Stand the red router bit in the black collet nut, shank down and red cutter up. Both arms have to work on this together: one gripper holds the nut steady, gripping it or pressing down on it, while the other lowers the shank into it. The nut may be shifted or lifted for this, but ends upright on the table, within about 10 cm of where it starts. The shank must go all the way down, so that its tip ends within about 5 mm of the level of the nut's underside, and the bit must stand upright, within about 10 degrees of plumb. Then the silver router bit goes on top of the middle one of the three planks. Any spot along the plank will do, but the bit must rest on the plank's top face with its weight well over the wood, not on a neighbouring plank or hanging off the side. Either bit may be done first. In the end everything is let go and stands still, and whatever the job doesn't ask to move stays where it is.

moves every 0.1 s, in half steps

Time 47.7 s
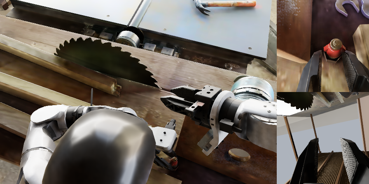C553 R514600323427537557434479428028e566600265 L525664313570563467456501410025e449637329

L497504499
L497504499
L497504499
L497504499
L498504501
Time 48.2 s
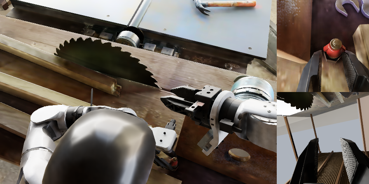C553 R514600323427537557434479428028e566600265 L525664313570563467456501410025e449637329

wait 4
L498502501498498501514
L500500500498498501514
L500498500498500501512
L506484500
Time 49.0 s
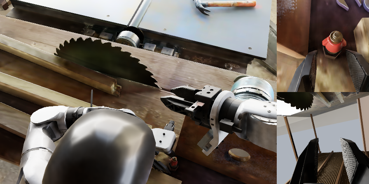C553 R514600323427537557434479428028e566600265 L524666313568565467458499409037e449637329

L504476501503502495500
L503468501502502493500
L496446506502502493500
L490430507502502493500
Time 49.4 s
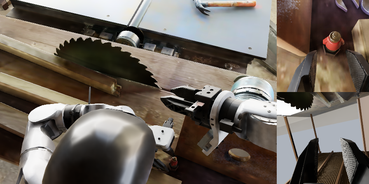C553 R514600323427537557434479428028e566600265 L523662314568566468458499409038e448635329

L482408510502502493500
L476394510500502494500
L485422505499504492500
L496454499499504492500
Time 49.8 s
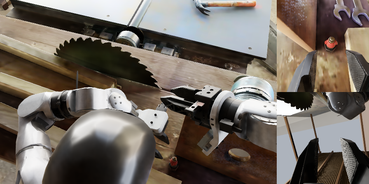C553 R514600323427537557434479428028e566600265 L518650316568566468458499409038e445627330

L505478496500502494500
L506482498502502493500
L506484500502502493500
L508482499504502492500
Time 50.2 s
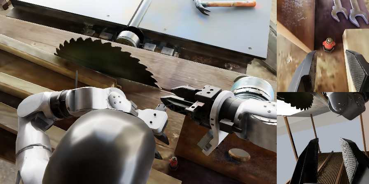C553 R514600323427537557434479428028e566600265 L518649316568565466457499410038e445627330

L506484500502500493500
L504490501
L502496499
hold
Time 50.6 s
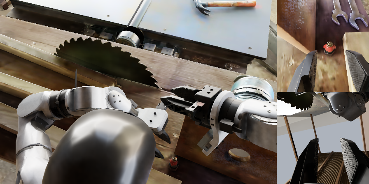C553 R514600323427537557434479428028e566600265 L519648316570564466456500410038e445627330

hold
hold
hold
hold
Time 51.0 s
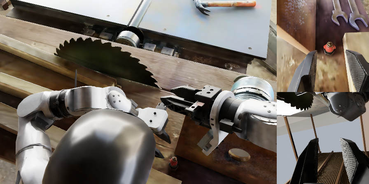C553 R514600323427537557434479428028e566600265 L519648316570563466456500410038e445627330

hold
hold
hold
hold
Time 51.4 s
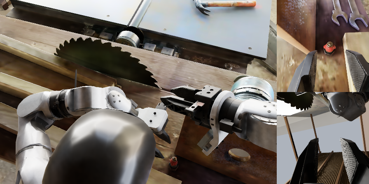C553 R514600323427537557434479428028e566600265 L519648316570563466457500410038e445627330

hold
hold
hold
hold
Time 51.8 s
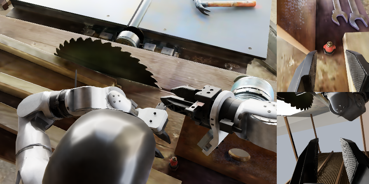C553 R514600323427537557434479428028e566600265 L519648316570563466457500410038e445627330

done
